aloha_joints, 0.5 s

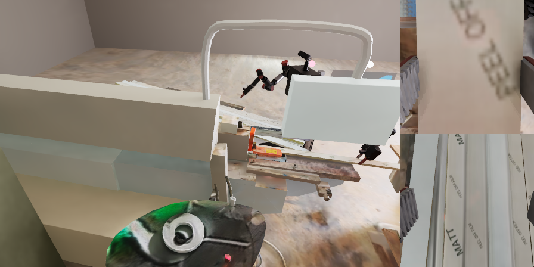R joints 159 -119 -94 -63 -42 114 47, 526 -186 340, 41 -38 -83, -69 -72 -1, 70. L joints -38 -23 -26 -36 -51 116 106, -44 883 254, 34 -15 -93, -38 -92 1, 58. Camera 1347 2086 1412, -13 -83 -55, -99 16 0
[-0.662, -0.405, -0.460, -0.633, -0.883, 2.023, 1.850, 0.83, 2.770, -2.069, -1.649, -1.091, -0.735, 1.981, 0.822, 1.00]

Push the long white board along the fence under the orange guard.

[-0.676, -0.409, -0.445, -0.624, -0.884, 2.012, 1.856, 0.25, 2.770, -2.069, -1.649, -1.091, -0.735, 1.981, 0.822, 1.00]
